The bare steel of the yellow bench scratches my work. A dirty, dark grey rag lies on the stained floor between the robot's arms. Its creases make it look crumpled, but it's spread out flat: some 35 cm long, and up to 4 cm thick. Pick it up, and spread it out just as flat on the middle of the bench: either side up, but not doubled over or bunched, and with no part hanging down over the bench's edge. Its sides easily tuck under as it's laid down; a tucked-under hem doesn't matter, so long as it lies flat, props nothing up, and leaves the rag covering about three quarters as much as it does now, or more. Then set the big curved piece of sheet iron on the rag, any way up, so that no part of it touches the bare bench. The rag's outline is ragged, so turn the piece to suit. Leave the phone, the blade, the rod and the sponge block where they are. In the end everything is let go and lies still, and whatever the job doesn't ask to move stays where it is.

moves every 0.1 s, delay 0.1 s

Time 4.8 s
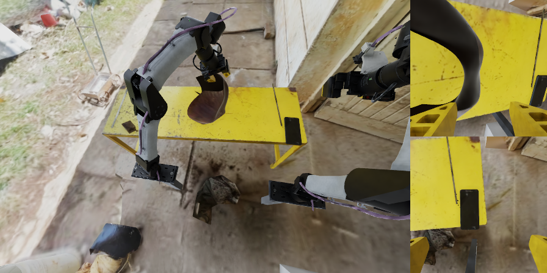C563 R603604335507590543599500485094 L508625381536592516593464500049

L510530504499504500492
L510527506501503499492
L510524506502503499500
L509520506502502499500
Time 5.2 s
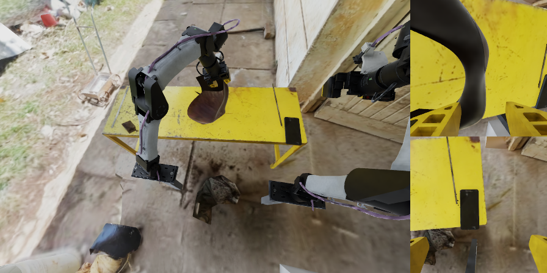C563 R603604335507590543599500485094 L510635381535593512594465499041

L508516506502502499495
L507515506502502499495
L506516505
L505516504
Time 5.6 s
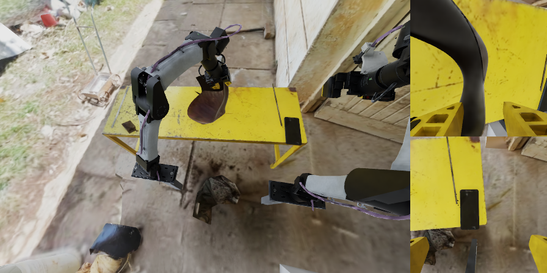C563 R603604335507590543599500485094 L512637382536592513593464498037

L505516503
L504516503
L504514503
L503511503
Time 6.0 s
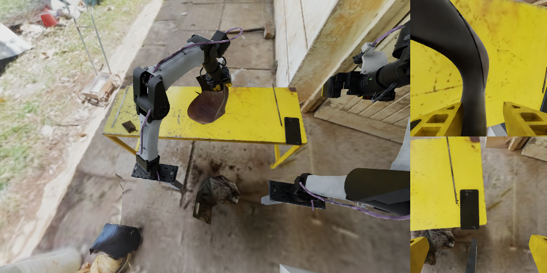C563 R603604335507590543599500485094 L513640382536592513593464497037

L502509502
L501508501
L501508501
L500507501
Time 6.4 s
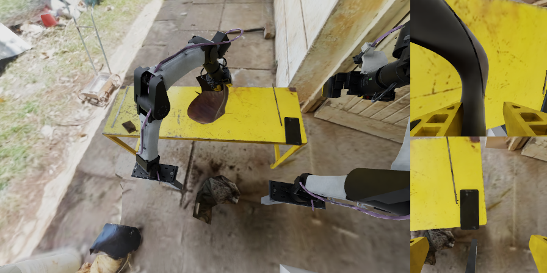C563 R603604335507590543599500485094 L514641383537592513593463497037

L500506501
L500504501
L500503501
hold
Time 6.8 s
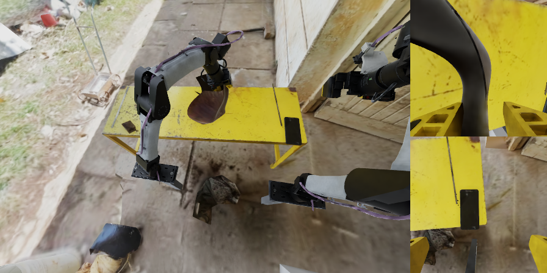C563 R603604335507590543599500485094 L514643383536592513593464497037

hold
hold
hold
L500499500500499500464
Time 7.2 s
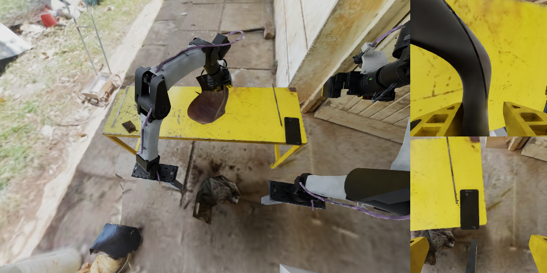C563 R603604335507590543599500485094 L514643383536592513593464496037

L500499500500500500464
L500499500500500500486
L500499498498499499495
L501499498498499499495
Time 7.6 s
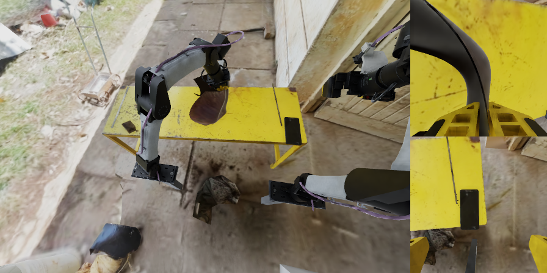C563 R603604335507590543599500485094 L514643383536592514593465494006

L501499497498499499495
L500488496
L499477496
L499465495
L499454496
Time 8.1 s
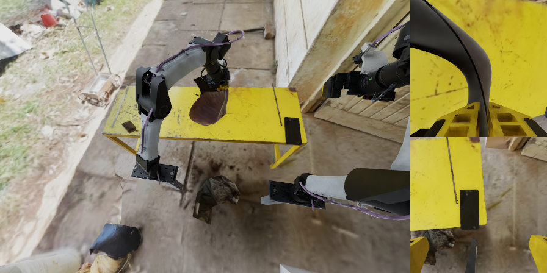C563 R603604335507590543599500485094 L513642383535593511594466496006

L497442496503500498495
L495436497505500498495
L493451496504500499495
L492470495
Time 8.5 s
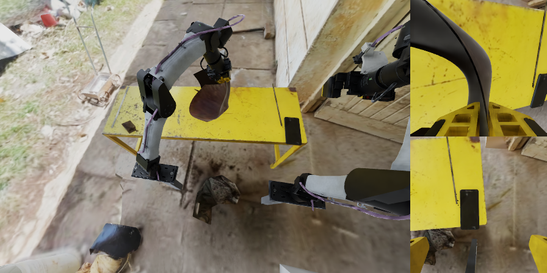C563 R603604335507590543599500485094 L515627383538592513593462497006

L491487494
L494492497
L497488501504500500495
L499483503505500498495
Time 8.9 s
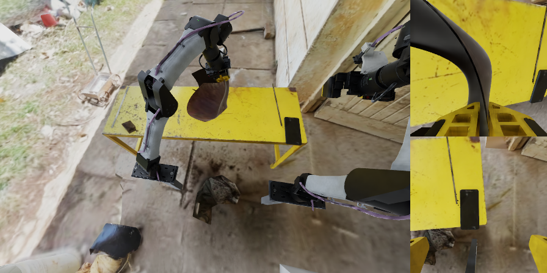C563 R603604335507590543599500485094 L513628381534594508594466498006

L499482503506501497496
L499484503506500498496
L498489502504500499496
L498489501504500499496
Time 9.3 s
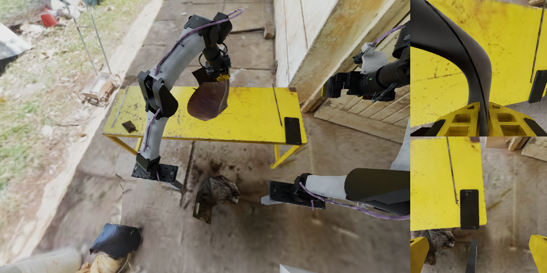C563 R603604335507590543599500485094 L513626381535593510594465498006

L498490501503500499496
L499490500503501498496
L500492500502501498496
L500495500
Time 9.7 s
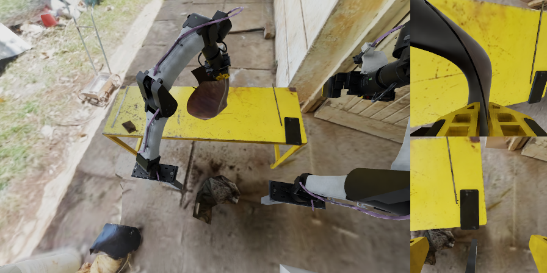C563 R603604335507590543599500485094 L513623381536592512593464497006

L501501500
L501505501
L501505501
L501505501
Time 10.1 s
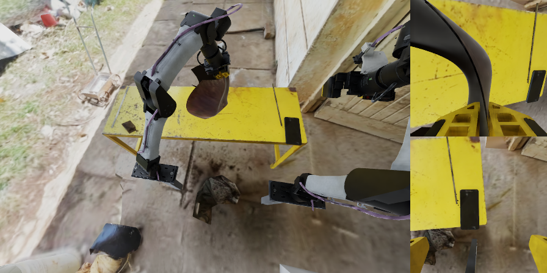C563 R603604335507590543599500485094 L513622381537592513593463496006

L501505500
L501505500
L501505500
L501504500
L501504500
L501504500
L486504503499495501496
L471504506499491501496
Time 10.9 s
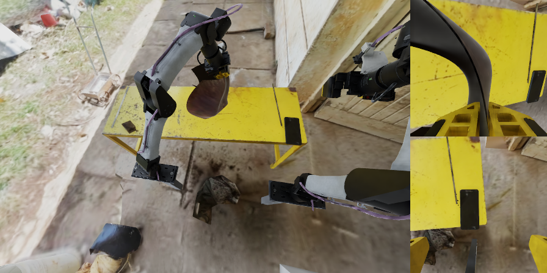C563 R603604335507590543599500485094 L513623381537592513593463496006

L462500507499489501496
L454487511502486499496
L454478514505485497496
L457479511505486497496
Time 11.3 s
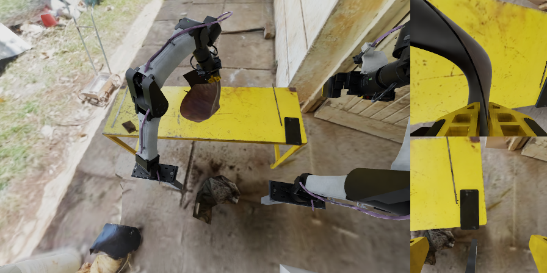C563 R603604335507590543599500485094 L500627383533594512594466507006

L457484509504485498496
L456490509502485499496
L455493509502485500496
L454492510502485500496
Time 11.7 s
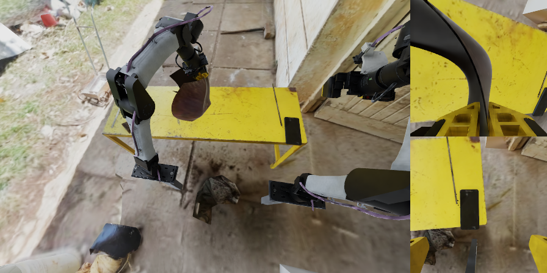C563 R603604335507590543599500485094 L488626385532593517592465518006

L453491509502485500496
L452490508502485500496
L466490505502489500496
L466492505502488500496
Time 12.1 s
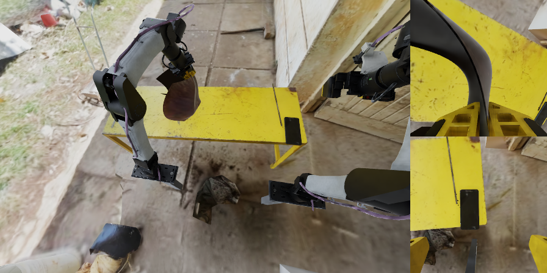C563 R603604335507590543599500485094 L474625388529593522589466531006

L464493505501488500496
L457495505500486500496
L463494504501488500496
L463494504501488500496
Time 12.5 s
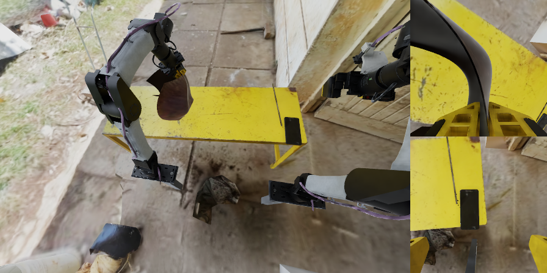C563 R603604335507590543599500485094 L463625391526593525585466540006

L463495504501488500496
L458495506501487500496
L465495504501489500496
L465496504501489500496
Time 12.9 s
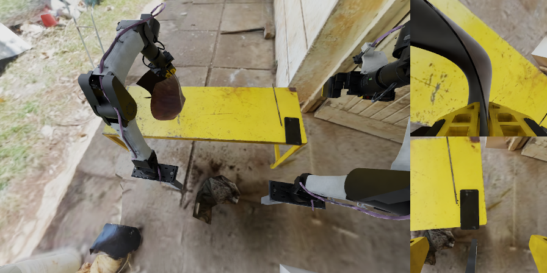C563 R603604335507590543599500485094 L451626393522594527580466550006

L464496505501489500496
L459496506501487500496
L452497508501486501496
L452498508500485501496
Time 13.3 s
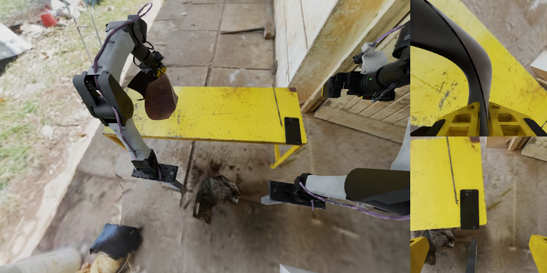C563 R603604335507590543599500485094 L439626395519593530573466559006

L455499509500486501496
L456500510500487501496
L455501512500486501496
L456503512499487501496
